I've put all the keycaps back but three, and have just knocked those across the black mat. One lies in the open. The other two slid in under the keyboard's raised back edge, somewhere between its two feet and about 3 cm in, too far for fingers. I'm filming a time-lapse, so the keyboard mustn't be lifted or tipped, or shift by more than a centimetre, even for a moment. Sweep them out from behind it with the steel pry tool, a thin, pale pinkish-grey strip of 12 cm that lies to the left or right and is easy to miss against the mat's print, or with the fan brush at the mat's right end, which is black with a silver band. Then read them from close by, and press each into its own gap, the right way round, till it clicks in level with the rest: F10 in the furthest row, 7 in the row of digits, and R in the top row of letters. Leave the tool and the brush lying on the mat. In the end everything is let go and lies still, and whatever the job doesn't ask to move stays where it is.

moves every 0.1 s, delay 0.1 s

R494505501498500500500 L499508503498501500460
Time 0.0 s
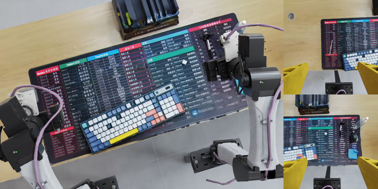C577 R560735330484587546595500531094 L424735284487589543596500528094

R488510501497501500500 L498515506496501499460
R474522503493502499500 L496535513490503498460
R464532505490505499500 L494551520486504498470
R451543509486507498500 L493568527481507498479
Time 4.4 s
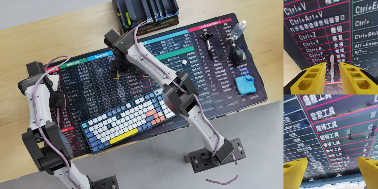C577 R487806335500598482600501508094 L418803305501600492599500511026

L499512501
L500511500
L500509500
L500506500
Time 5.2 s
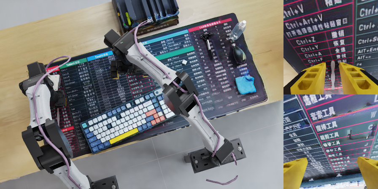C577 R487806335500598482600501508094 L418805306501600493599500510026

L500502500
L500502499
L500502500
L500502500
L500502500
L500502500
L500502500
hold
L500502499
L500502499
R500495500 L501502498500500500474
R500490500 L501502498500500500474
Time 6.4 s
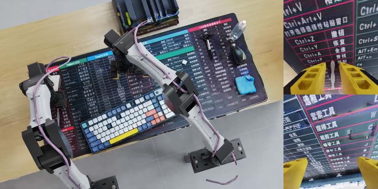C577 R487806335500598482600501508094 L418806306501600493599500510009

R501478500502500502500 L501500498500500500491
R500467501503500503500 L501499499500501500493
R511456498505499503500 L501499498500501500493
R521444496508497503500 L501499498500500500493
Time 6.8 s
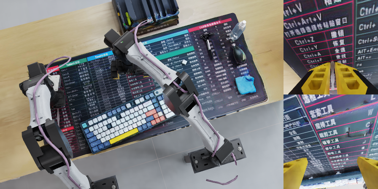C577 R488803335501598482600501508094 L418806306501600493599500510008

R543444491513495504500 L500493499
R561449490517493505500 L500487500
R574458493523491506500 L500475500
R573464501528489509500 L500463500
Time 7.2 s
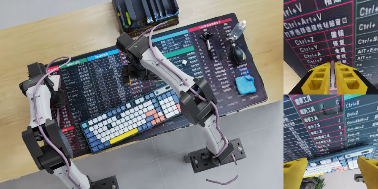C577 R507790326502599487599500512094 L418805305501600493599500510008

R571469504531488509500 L504455502501493501492
R569470505531487509500 L509452504502486501492
R562472507530487507500 L517459505503474502492
R555474507527488505500 L524466508503466502492
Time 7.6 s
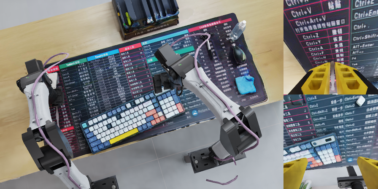C577 R533783321495599510598503519094 L419798307501600492598500520008

R538479508522489503500 L531473511504454503492
R527484508517490502500 L534476515505445503492
R512489509512492501500 L535477518506439503492
R505492509509494501500 L535477519507436503492
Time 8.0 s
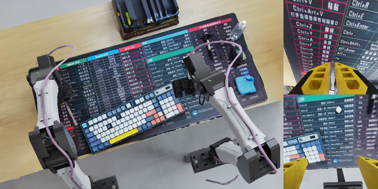C577 R543779321492597522597502525094 L428797309501600492584503554008

R500492508508496501500 L533480519508442503492
R500493507507497501500 L531484520508450502492
R500493507507498501500 L526490518508466502492
R500492507507499501500 L523495515507479501492
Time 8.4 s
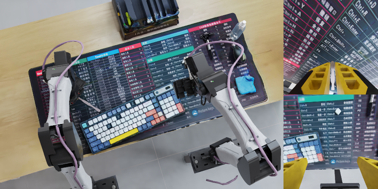C577 R544779321491597524596501529094 L441797315501600495545503589008

R500493506506499501500 L519500511505489501492
R501495504504500501500 L517503508504495500492
R501498503 L514503506503498500492
L511504505502500500492
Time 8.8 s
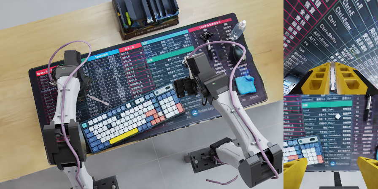C577 R544777323490595529595501530094 L446800317501600499539501592008

L508504504
L506504503
L504504502
L503502502
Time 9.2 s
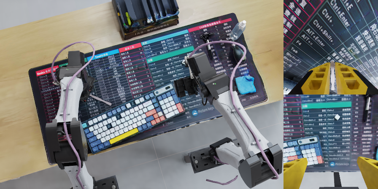C577 R544777323490595529595501530094 L447802318501600500540500592008

L503499502
L503497501
L503496500
L503496500
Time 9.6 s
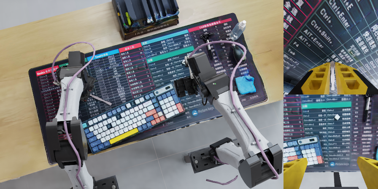C577 R544777323490595529595501530094 L447803318501600500539499592008

L503497499
L503497499
L502497499
L501497499
L501497499
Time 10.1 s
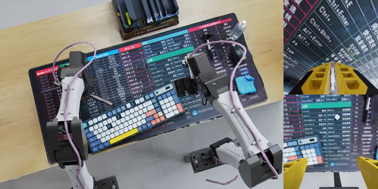C577 R544777323490595529595501530094 L448803318501600500539500592008

L500497500
L500497501
L500497501
L500497502
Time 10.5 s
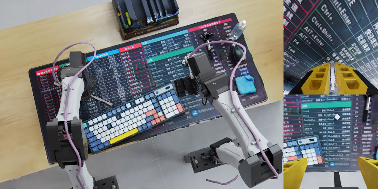C577 R544777323490595529595501530094 L448803318501600499539501592008

L500497503
L500497502
L500497502
L500498501
L500498501
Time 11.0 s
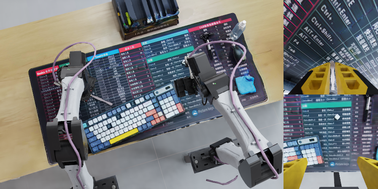C577 R544777323490595529595501530094 L448803318501600499539500592008

L502498502501503500492
L504499502501505500492
L509499502501511500492
L513500502501517500492
L519500502501523500493
L522501501501528500493
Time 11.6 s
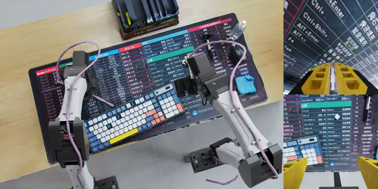C577 R544777323490595529595501530094 L452803318501600499550500587008

L524501501501530500493
L525502500501531500493
L525502500501530500492
L525502499500530500492
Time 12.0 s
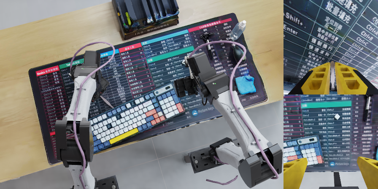C577 R544777323490595529595501530094 L460803318501600499573500568008

L524502499501529500492
L524502498501528500492
L523502498500527500492
L523502497500526500492
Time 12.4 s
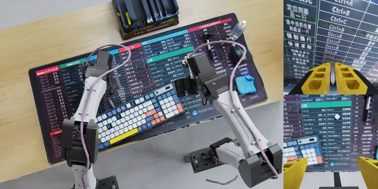C577 R544777323490595529595501530094 L468803317501600499587500549008

L519502498501522500492
L516502498501519500492
L511502499501518500492
L508502500500517500492
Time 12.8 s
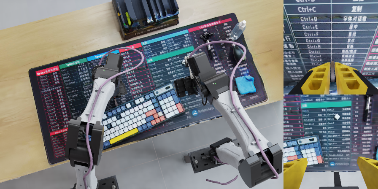C577 R544777323490595529595501530094 L475803315501600499596500527008

L504502500500519500492
L502502501500520500492
L500502501500525500492
L500502501500529500492
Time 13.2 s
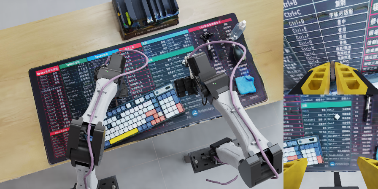C577 R544777323490595529595501530094 L475803315500600499600500509008

L500502501500532500492
L500502501500534500493
L500502501500535500492
L500502501500536500492
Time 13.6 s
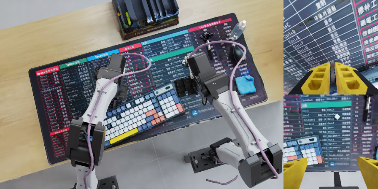C577 R544777323490595529595501530094 L475803315500600499598500480008

L500502501501537500492
L500502501501537500492
L500502501501537501492
L500502501501537501492
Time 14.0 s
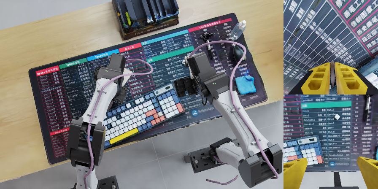C577 R544777323490595529595501530094 L474803315500600499586499449008

L499502501501537501492
L499502501501537500492
L499502502501536500492
L499502502501535500492
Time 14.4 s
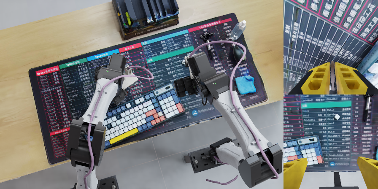C577 R544777323490595529595501530094 L474803315500600499564499423008

L499502501501531501492
L499502501501528501492
L499502501501522500492
L499502501500517500492
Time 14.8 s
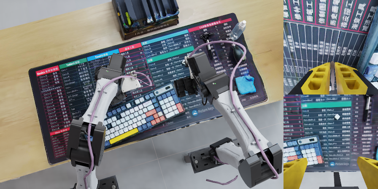C577 R544777323490595529595501530094 L474803315499600499541499409008

L499502501500508500492
L499502501500500500492
L499501501501492500492
L499501501501486500492
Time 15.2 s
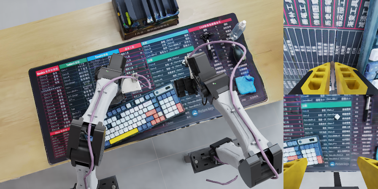C577 R544777323490595529595501530094 L474803315499600499537499407008

L499498501500486500492
L499494501501489500492
L499483501501493500492
L499472501501496500492
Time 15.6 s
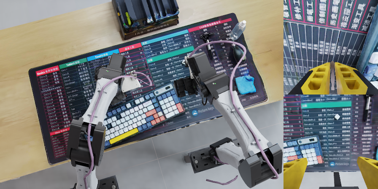C577 R544777323490595529595501530094 L474802315499600498547499412008

L498465503501491500492
L498462504501486500492
L496471505500471500492
L493481506499459500492
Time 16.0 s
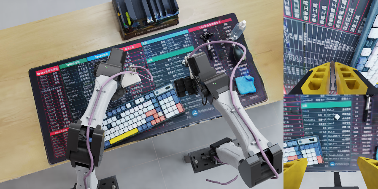C577 R544777323490595529595501530094 L475792318500600500557501418008

L491492509498446499492
L491500511498438499492
L489508514497432499493
L488513515496429499493
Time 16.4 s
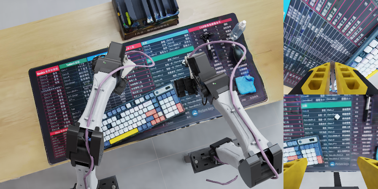C577 R544777323490595529595501530094 L475787321500600502587501450008

L489513517496428499493
L489511518497427499493
L489510517497427499493
L489511516497427499493
